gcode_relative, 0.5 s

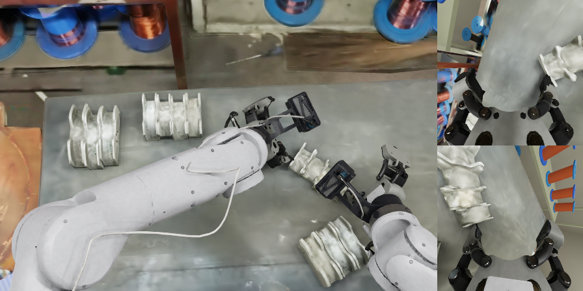R 521 -246 57, 80 8 -60, 55 -50 67, 121. L 595 -61 36, 55 -36 -75, -79 -52 -33, 120. Camera 186 26 1081, 33 3 -94, 8 -100 0

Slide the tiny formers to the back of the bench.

T1 G91 G1 X35.9 Y18.8 Z-0.5 A1.4 B-1.7 C3.1 S120.6
T2 G91 G1 X19.4 Y23.6 Z2.6 A1.2 B-1.6 C1.4 S120.6
